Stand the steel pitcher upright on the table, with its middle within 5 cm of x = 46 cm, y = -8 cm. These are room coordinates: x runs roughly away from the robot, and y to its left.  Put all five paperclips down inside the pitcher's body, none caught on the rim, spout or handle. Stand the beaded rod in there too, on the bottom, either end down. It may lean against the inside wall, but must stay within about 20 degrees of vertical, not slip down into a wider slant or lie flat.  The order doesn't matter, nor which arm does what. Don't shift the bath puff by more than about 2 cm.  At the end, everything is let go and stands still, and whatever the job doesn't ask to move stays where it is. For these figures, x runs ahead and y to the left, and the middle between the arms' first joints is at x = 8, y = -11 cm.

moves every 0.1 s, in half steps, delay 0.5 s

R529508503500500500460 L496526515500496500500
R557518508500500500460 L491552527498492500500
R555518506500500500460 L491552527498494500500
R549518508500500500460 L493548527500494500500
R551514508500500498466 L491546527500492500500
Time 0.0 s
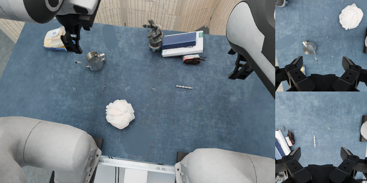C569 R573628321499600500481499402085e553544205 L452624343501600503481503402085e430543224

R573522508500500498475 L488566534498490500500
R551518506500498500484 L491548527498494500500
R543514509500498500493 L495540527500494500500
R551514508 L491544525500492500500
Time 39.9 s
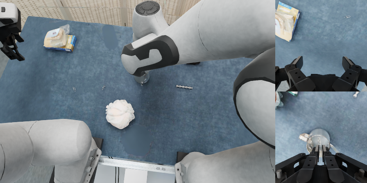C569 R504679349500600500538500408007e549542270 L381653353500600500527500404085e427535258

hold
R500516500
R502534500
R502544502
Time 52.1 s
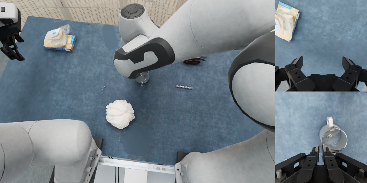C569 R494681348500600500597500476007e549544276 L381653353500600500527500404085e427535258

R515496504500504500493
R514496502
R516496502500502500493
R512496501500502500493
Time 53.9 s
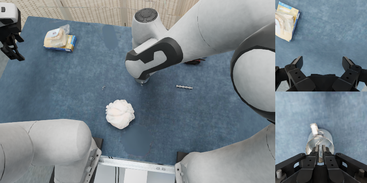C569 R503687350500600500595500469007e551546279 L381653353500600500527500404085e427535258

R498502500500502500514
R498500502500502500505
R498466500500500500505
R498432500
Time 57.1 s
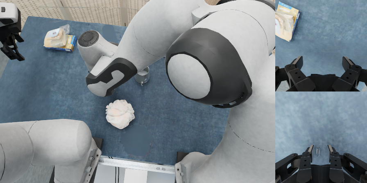C569 R458699337499600499591500458030e532559291 L381653353500600500527500404085e427535258

hold
hold
R498506498
R496510498
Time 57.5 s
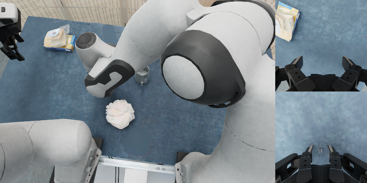C569 R457700337500600500591500458030e530560291 L381653353500600500527500404085e427535258

R494514499
R494510501
R498506500500498502488
R500504502500498502488
R500504502500500500491
R500506502
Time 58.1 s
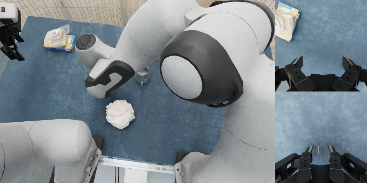C569 R456702337500600500591499458030e530561292 L381653353500600500527500404085e427535258

R498504502
R500506500
R500508500
R500500500
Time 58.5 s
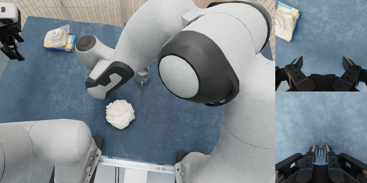C569 R456703337500600500591500458018e529562292 L381653353500600500527500404085e427535258

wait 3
R500500500500500500482
R500500500500500500482
R500500500500500500484
R500500500500500500493
R500500500500500500493
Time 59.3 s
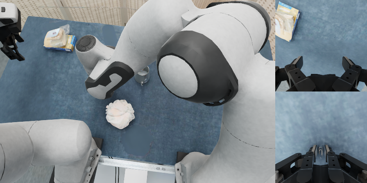C569 R456703337500600500591500458019e529562292 L381653353500600500527500404085e427535258

R500500500500500500493
hold
hold
hold
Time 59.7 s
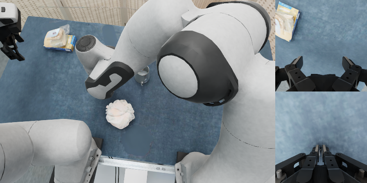C569 R456703337500600500591500458007e530561291 L381653353500600500527500404085e427535258

hold
R510476503500506500493
R523450505500510500493
R548438513500522500493
R562448513500532500493
R568466514498534500493
R562468513500530500493
R539474508500520500493
R541476507500520500493
R550476510498528500493
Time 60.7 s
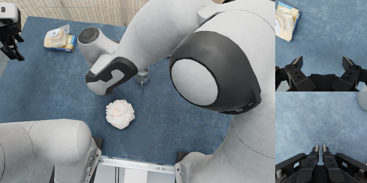C569 R464693339500600500583500444007e534555287 L381653353500600500527500404085e427535258

R548478513500522500493
R550478510500520500493
R547482509500526500493
R548484513500522500493
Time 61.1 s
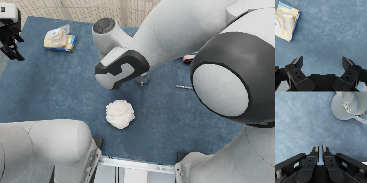C569 R474688342500600500572500431007e539550282 L381653353500600500527500404085e427535258

R548486513500520500493
R539490506500520500493
R548486511500520500493
R529490507500512500493
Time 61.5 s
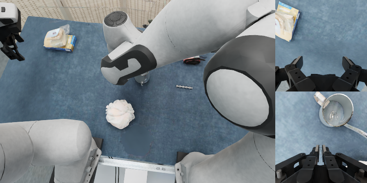C569 R485684345500600499556499417007e543546277 L381653353500600500527500404085e427535258

R518496502500510500493
R519496504500510498493
R527494507500510500493
R521494504500508500493
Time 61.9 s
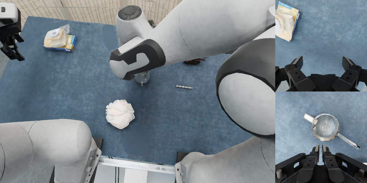C569 R495681348500600500543500410007e546544274 L381653353500600500527500404085e427535258

R516496500500506500493
R512496501500506500493
R515496504500508500493
R517496504500508500493
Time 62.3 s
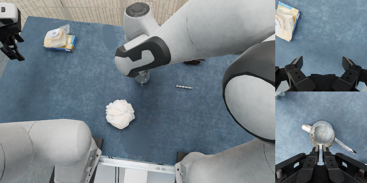C569 R499680349500600500536500407007e547543273 L381653353500600500527500404085e427535258

R512498503
R506498499
hold
hold
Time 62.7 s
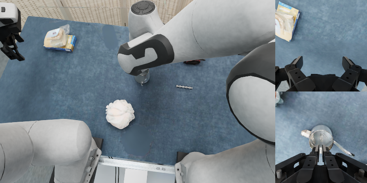C569 R502679350500600500532500405007e548543272 L381653353500600500527500404085e427535258

hold
R502516498
R504532498
R502544500
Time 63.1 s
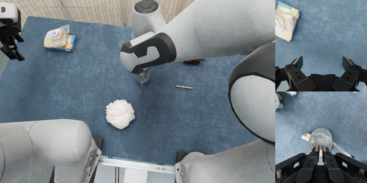C569 R503679350500600500530500405007e548543272 L381653353500600500527500404085e427535258

R502544504502500498493
R500532502
R498524502
R500514504
R500510504
R500506502
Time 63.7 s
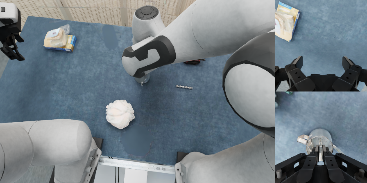C569 R504686349500600499530499405007e548545276 L381653353500600500527500404085e427535258

R498506502
R500502502500500500514
R500502502500500500505
R498472502500500500505
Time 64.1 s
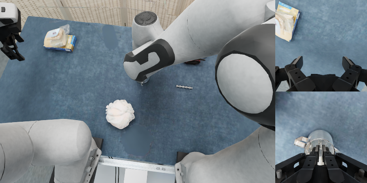C569 R504690349500600500530500405007e547546279 L381653353500600500527500404085e427535258

R498444502
R525432493500506504500
R551446484499510508500
R572488478497512512500
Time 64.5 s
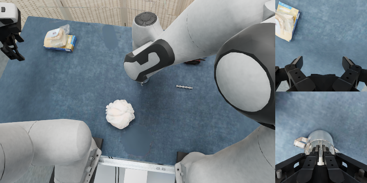C569 R504690349500600500530500405015e547545277 L381653353500600500527500404085e427535258

R568510480500512514500
R558518481499510512500
R562516483499510512518
R563510485499512512518
